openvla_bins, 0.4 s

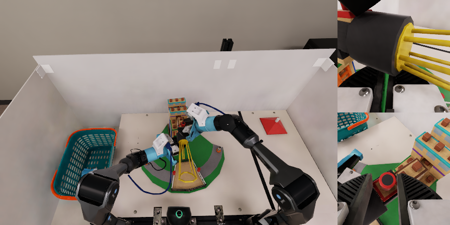R 65 63 793, -62 12 77, 53 -66 53, 32. L 67 145 833, 87 -23 43, 46 66 -59, 4. Camera 905, -1 -63 -78

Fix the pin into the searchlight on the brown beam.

138 117 104 128 129 128 97 128 128 128 128 127 129 11
